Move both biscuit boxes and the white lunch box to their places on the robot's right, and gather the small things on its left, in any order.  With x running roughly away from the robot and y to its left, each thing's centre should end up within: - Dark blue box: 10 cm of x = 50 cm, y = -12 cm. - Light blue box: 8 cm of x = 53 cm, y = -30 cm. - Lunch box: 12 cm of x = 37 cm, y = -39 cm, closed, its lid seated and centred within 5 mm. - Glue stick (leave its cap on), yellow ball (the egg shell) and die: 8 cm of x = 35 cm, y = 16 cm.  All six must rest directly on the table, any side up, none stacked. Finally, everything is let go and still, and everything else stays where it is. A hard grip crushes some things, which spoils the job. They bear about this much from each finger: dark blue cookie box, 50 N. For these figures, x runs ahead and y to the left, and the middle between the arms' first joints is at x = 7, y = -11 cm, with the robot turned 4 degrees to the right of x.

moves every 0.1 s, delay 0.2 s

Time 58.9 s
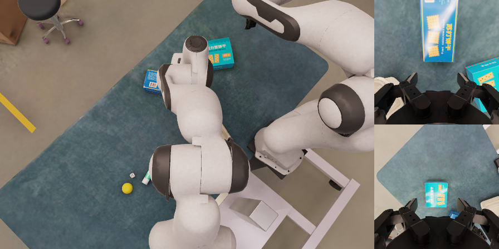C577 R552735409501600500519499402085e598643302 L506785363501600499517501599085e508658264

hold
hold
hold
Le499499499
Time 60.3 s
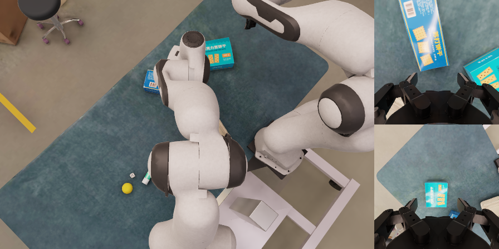C577 R552735409501600500519499402085e598643302 L502785367499600499542501591085e506661266

L484504521500534499500e491513515
L484504521500535499500e491514515
L484504521500535499500e490514515
L483504521499536499500e490515515
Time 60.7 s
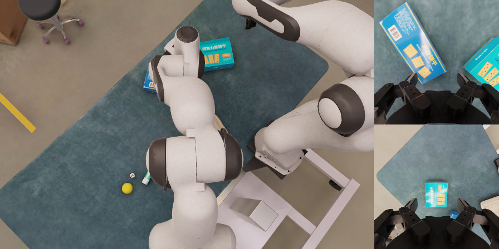C577 R552735409501600500519499402085e598643302 L497785372498600499568502574085e505663270

L483504521499536498500e489515515
L483504521500535498500e489515514
L483504521500534498500e489515514
L484504519500533498500e489515512
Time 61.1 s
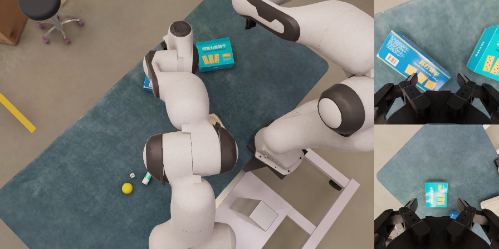C577 R552735409501600500519499402085e598643302 L491787377498600499589503546085e502667273

L486504518500532498500e489514512
L487503517500530498500e489513510
L488503516500528498500e490512509
L488502514500525498500e491511508
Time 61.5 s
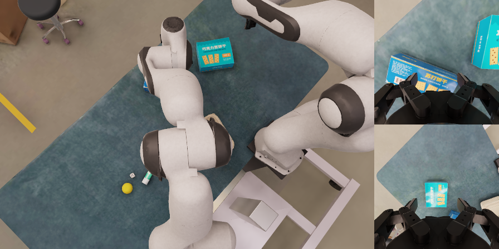C577 R552735409501600500519499402085e598643302 L486788381498600499598502520085e500670276

L490502513501522498500e492510507
L492501511501519498500e492508506
L494501509501515498500e493507504
L497500507500511498500e494505503
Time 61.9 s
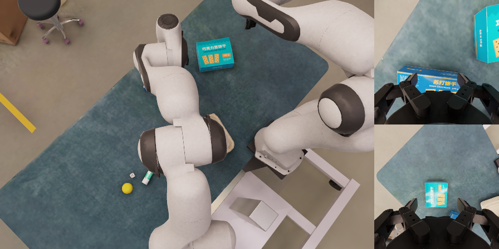C577 R552735409501600500519499402085e598643302 L481789384498600499600502496085e498673279

L499499505500508499500e496503502
L501499505501506499500
L502498504501504498500
L502499503501504498500
